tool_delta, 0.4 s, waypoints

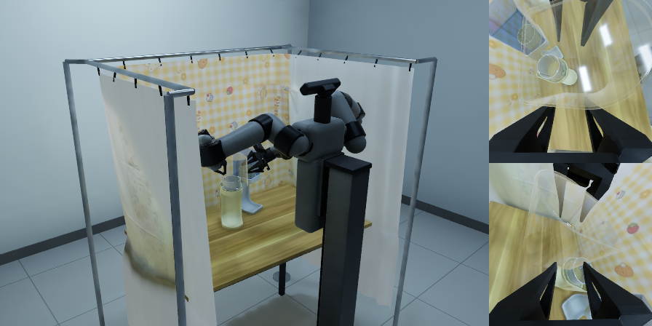R 7 669 1772, -87 47 -15, -39 -49 78, 44. L -99 657 1718, 37 83 41, 44 23 -87, 47. Camera 981, 0 34 94, 100 0 0

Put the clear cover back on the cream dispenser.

R502543490489497505500 L529447505494507512499
